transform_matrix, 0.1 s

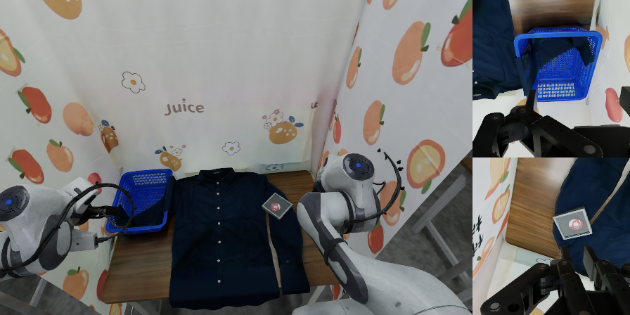R 374 -344 340, 41 -1 -91, -31 94 -15, 21. L 345 366 385, 47 1 -88, 0 100 1, 88. Camera -118 -60 1069, 70 -3 -71, -7 -100 -3
right matrix: -0.860 -0.308 0.407 0.374 -0.343 0.939 -0.015 -0.344 -0.378 -0.152 -0.913 0.340; gripper: 0.021
left matrix: -0.883 -0.004 0.469 0.345 0.000 1.000 0.008 0.366 -0.469 0.007 -0.883 0.385; gripper: 0.088

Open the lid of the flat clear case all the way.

right matrix: -0.777 -0.511 0.367 0.400 -0.562 0.826 -0.040 -0.337 -0.283 -0.238 -0.929 0.313
